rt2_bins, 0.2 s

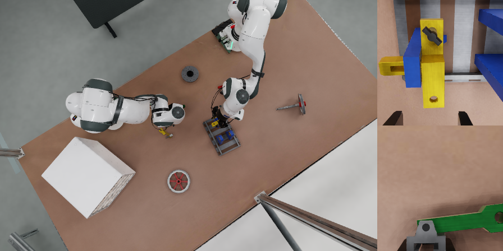R 241 -203 24, -13 -13 -98, -1 99 -13, 30. L 415 17 169, 0 -30 -95, 99 -13 4, 52. Camera 547 -258 1466, -16 9 -98, 56 83 -1

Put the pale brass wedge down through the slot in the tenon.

0 128 128 128 128 128 128 255 128 128 128 128 128 128 104
